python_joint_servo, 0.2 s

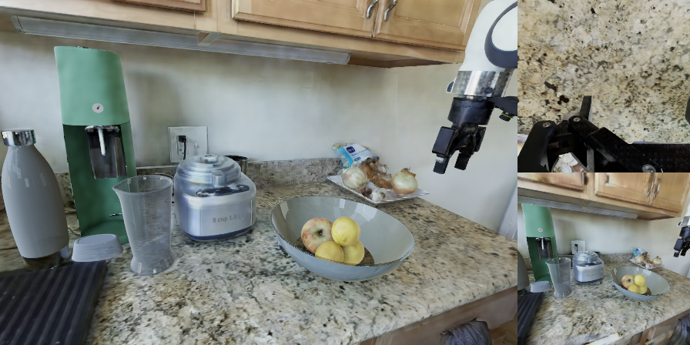R joints 2 -16 -1 -144 1 132 -5, 446 8 206, 4 0 -100, -9 100 0, 87. Camera 97 650 370, 87 -38 -32, -39 -92 5
arm.servo_j([0.027, -0.281, -0.014, -2.517, 0.023, 2.297, -0.096])
arm.gripper.move(0.087)

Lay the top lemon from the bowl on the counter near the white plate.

arm.servo_j([0.037, -0.276, 0.002, -2.514, 0.027, 2.300, -0.072])
arm.gripper.move(0.077)
